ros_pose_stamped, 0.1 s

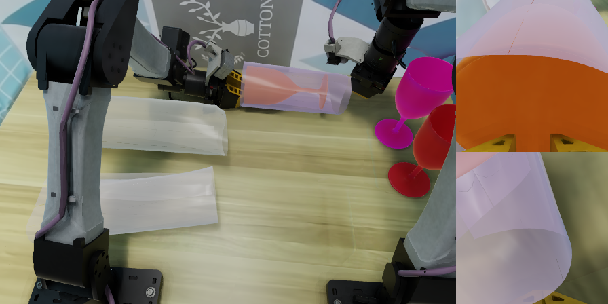R 409 -235 52, 12 2 -99, 85 -52 10, 0. L 427 11 22, 1 -98 -22, -100 0 -4, 19. Camera -82 1 551, 54 6 -84, 6 -100 -3
right_pose: {position: {x: 0.4089, y: -0.2354, z: 0.0517}, orientation: {x: 0.871, y: 0.487, z: 0.057, w: 0.023}}
right_gripper: {position: 0.0000}
left_pose: {position: {x: 0.4267, y: 0.0112, z: 0.0220}, orientation: {x: 0.544, y: -0.560, z: 0.453, w: 0.430}}
left_gripper: {position: 0.0193}

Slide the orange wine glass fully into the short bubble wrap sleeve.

right_pose: {position: {x: 0.4123, y: -0.2333, z: 0.0527}, orientation: {x: 0.870, y: 0.488, z: 0.065, w: 0.021}}
left_pose: {position: {x: 0.4281, y: -0.0035, z: 0.0303}, orientation: {x: 0.548, y: -0.567, z: 0.455, w: 0.413}}
left_gripper: {position: 0.0185}
